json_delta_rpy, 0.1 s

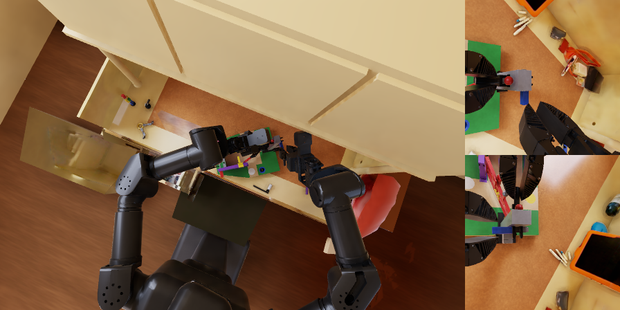R 612 -106 210, 35 34 -87, 58 -81 -9, 20. L 612 -21 188, 40 -54 -74, -81 -58 -2, 10. Camera 413 46 1126, 11 4 -99, 38 -93 0

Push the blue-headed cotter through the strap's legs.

{"right": {"grip": 0.22}, "left": {"position": {"x": -1.9, "y": 0.1, "z": 0.0}, "rotation": {"roll": -0.1, "pitch": 0.2, "yaw": -0.3}, "grip": 0.00}}
